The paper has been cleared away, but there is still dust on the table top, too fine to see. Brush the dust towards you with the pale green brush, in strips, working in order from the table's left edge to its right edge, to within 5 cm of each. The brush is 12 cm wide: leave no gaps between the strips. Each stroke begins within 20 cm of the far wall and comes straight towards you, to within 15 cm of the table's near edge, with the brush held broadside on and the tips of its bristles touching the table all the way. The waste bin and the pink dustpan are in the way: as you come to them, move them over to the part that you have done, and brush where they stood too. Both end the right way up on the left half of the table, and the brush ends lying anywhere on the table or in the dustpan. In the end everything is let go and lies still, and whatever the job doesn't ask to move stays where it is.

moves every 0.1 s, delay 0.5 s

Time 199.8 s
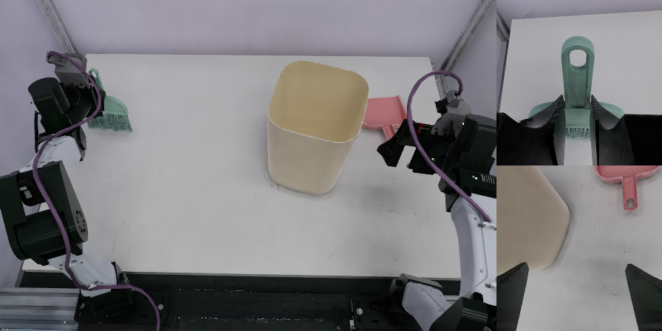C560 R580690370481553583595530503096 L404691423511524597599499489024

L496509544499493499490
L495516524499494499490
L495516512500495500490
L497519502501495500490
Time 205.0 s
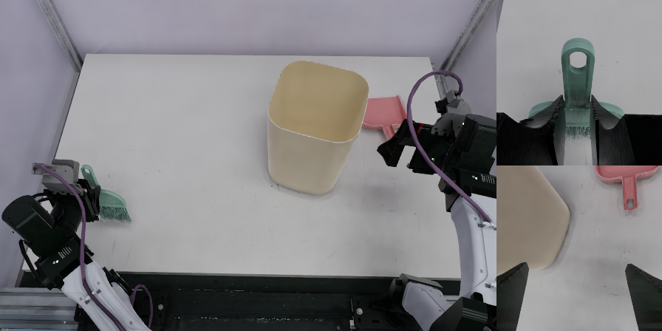C560 R580690370481553583595530503096 L411696357510528595599498490024

L505442608522488501490
L510442606522490500490
L513447602518492498490
L515452599516493497490
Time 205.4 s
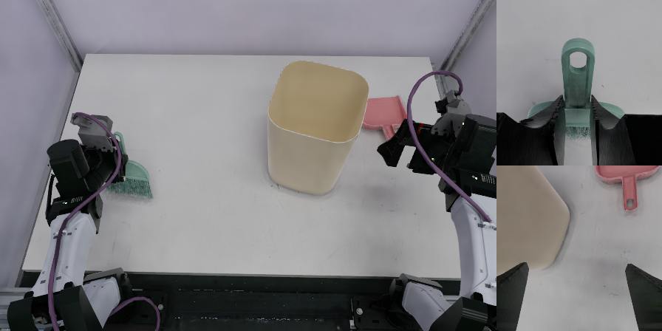C560 R580690370481553583595530503096 L421703382515541590599496486024

L516460597512494497490
L517467596509495497490
L513479585506495497490
L508491573502496497490
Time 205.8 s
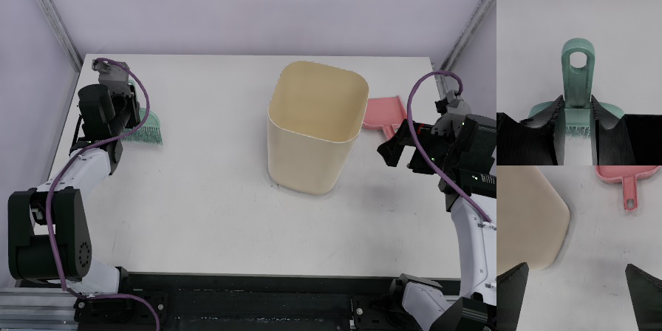C560 R580690370481553583595530503096 L426694416508531595600501491024

L501505552499496497490
L497512538498496497490
L496518518498497497490
L495519506499497497490
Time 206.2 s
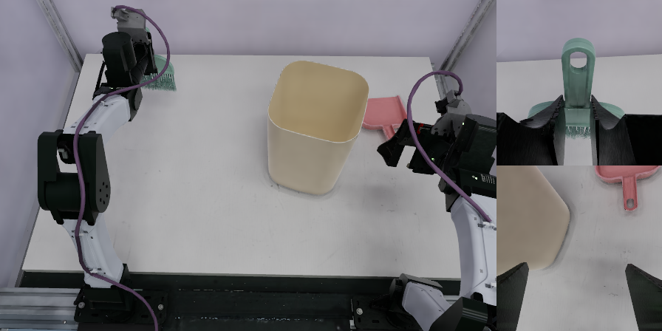C560 R580690370481553583595530503096 L433683449507519598600502493024

L495521497500497498490
L496523493502497498490
L496527485500497498490
L495522479500497498490
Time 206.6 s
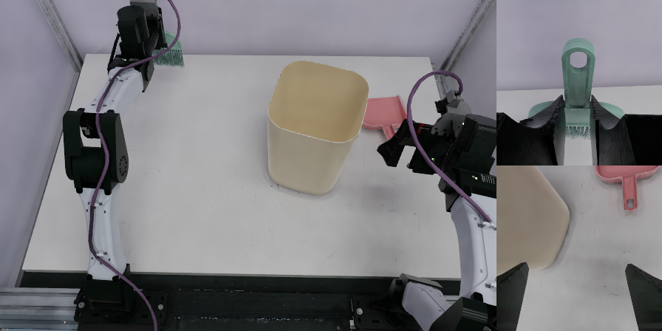C560 R580690370481553583595530503096 L436685467506518598600502494025

L496505468502498497490
L496484460506498497490
L497474447507498498490
L497475440507498498490
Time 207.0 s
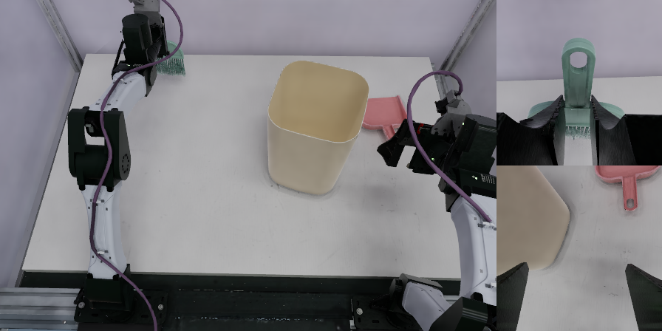C560 R580690370481553583595530503096 L436695467505523597600502494025

L498481433506498498490
L498486428505499498490
L497493424503499499490
L497500421501498499490
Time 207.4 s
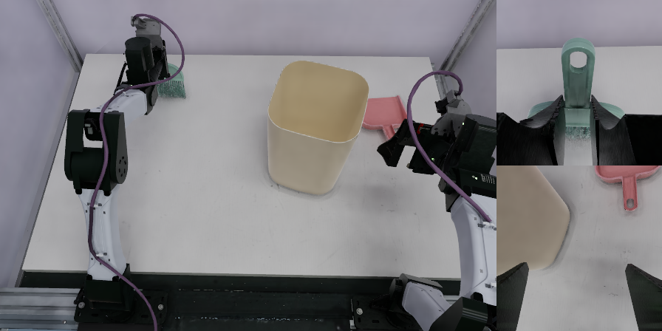C560 R580690370481553583595530503096 L434706457504529596600501496025

L497507419499498499490
L497515417496498500490
L496523414493498500490
L495532411489498501490
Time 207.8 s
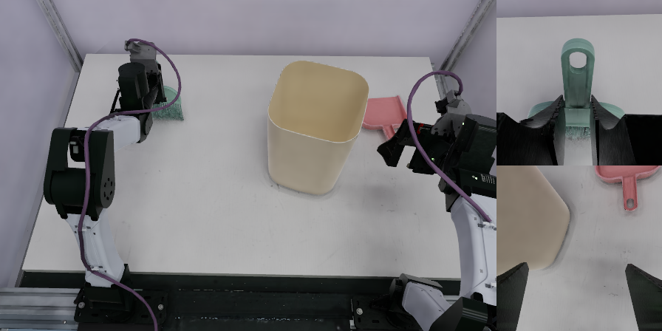C560 R580690370481553583595530503096 L434706435504530595600500496024

L494538407485498502490
L493544403481498502490
L491549402478497503490
L490553401475497504490
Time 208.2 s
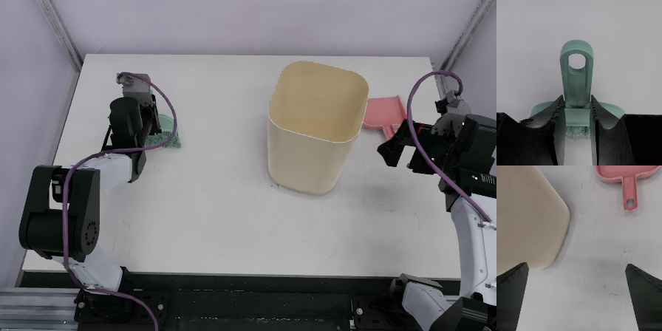C560 R580690370481553583595530503096 L433706411504529596600500496024

L489554406474496504490
L488555411474496505490
L487551422477496505490
L488548431479497505490
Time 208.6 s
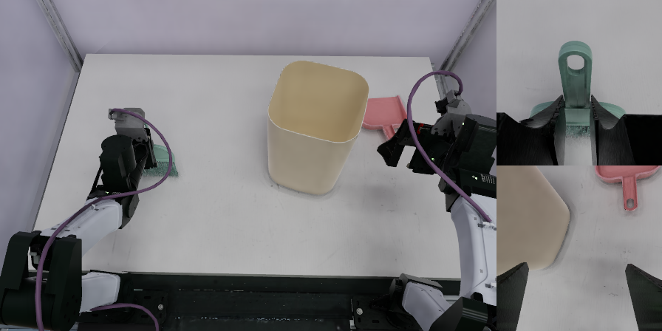C560 R580690370481553583595530503096 L433706388504530595600500496024

L490531451486497503490
L493515469492497502490
L496487484497497501490
L498460493502498499490
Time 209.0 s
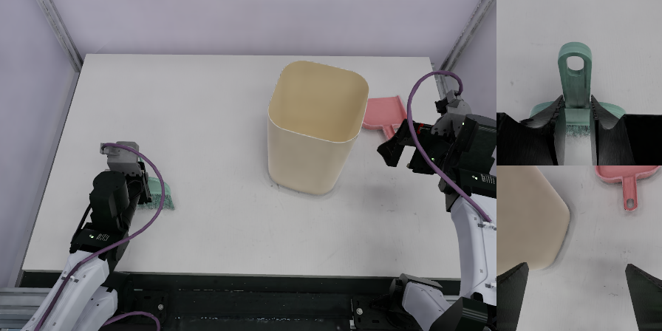C560 R580690370481553583595530503096 L432707366504534594600500496024

L497461498504497498490
L496472501504497498490
L496496500501497499490
L496506500498497500490
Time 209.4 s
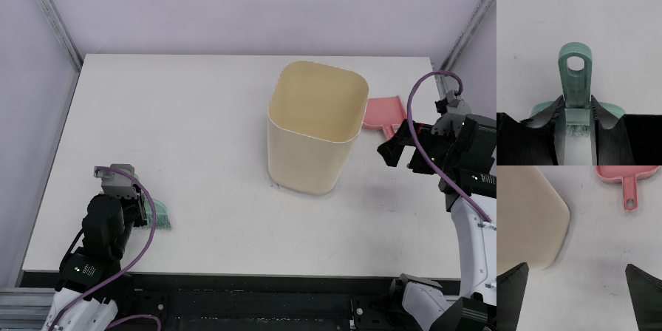C560 R580690370481553583595530503096 L432707354505536593600501495024

L497504501499497499490
L496502501500497499490
L496501501500497499490
L498501501
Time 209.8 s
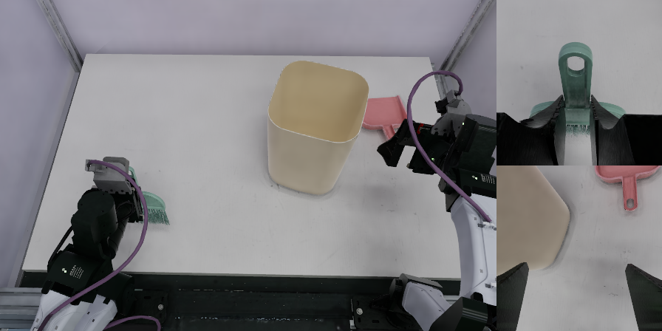C560 R580690370481553583595530503096 L432695353506532594600500494024

L498501501
hold
hold
hold
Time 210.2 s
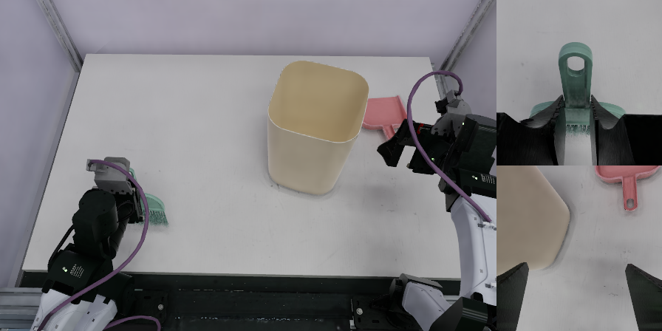C560 R580690370481553583595530503096 L432696353505534594600501494024

L504495514
L507489528502500500490
L515487554
L521482574506501499490
